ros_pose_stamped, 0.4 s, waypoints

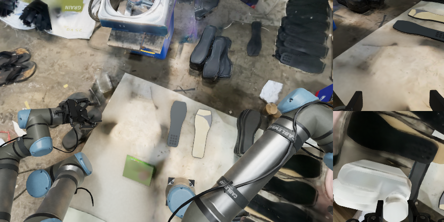R 302 -723 374, 0 0 -100, -26 97 0, 36. L 345 127 163, 30 -70 -64, -92 -39 0, 87. Camera 162 -265 1111, 23 7 -97, 11 -99 -4
right_pose: {position: {x: 0.3015, y: -0.7231, z: 0.3741}, orientation: {x: 0.131, y: -0.991, z: -0.001, w: 0.001}}
right_gripper: {position: 0.0356}
left_pose: {position: {x: 0.3448, y: 0.1275, z: 0.1634}, orientation: {x: 0.755, y: -0.501, z: 0.353, w: 0.233}}
left_gripper: {position: 0.0874}

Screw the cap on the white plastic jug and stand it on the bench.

right_pose: {position: {x: 0.3011, y: -0.7227, z: 0.3727}, orientation: {x: 0.130, y: -0.992, z: -0.001, w: 0.001}}
right_gripper: {position: 0.0049}
left_pose: {position: {x: 0.3448, y: 0.1276, z: 0.1635}, orientation: {x: 0.754, y: -0.505, z: 0.350, w: 0.233}}
left_gripper: {position: 0.0876}
